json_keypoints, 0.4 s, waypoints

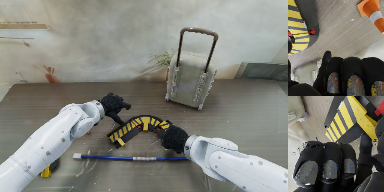R 380 -115 56, -2 0 -100, -78 -63 2, 13, tips 16 -150 194, 13 -164 185, 3 -134 103, 12 -132 88, 23 -131 82. L 528 109 77, -6 -25 -97, 97 -26 1, 63, tips -56 123 191, -48 197 187, -32 128 99, -19 132 92, -5 139 85. Camera 79 -11 700, 67 2 -74, 0 -100 -2
{"right": {"points": [382.9, -114.7, 176.2, 393.1, -105.0, 55.9, 367.8, -125.5, 56.5], "thumb": [16.4, -150.0, 194.1], "index": [12.9, -164.3, 185.0], "middle": [2.6, -133.7, 102.7], "ring": [11.6, -132.5, 88.3], "little": [22.6, -130.6, 82.3]}, "left": {"points": [535.6, 138.9, 192.8, 568.2, 98.4, 77.1, 488.3, 119.4, 76.6], "thumb": [-56.0, 123.4, 191.0], "index": [-47.6, 196.7, 187.3], "middle": [-32.0, 128.3, 98.9], "ring": [-19.4, 132.3, 91.8], "little": [-4.9, 138.7, 85.3]}}

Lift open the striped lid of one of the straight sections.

{"right": {"points": [388.9, -106.6, 172.2, 394.8, -100.8, 52.1, 379.5, -113.8, 52.3], "thumb": [16.3, -150.2, 194.0]}, "left": {"points": [535.4, 138.9, 192.7, 569.0, 98.2, 77.0, 487.2, 119.7, 76.6], "thumb": [-55.6, 123.8, 191.0], "index": [-47.0, 196.1, 187.2]}}
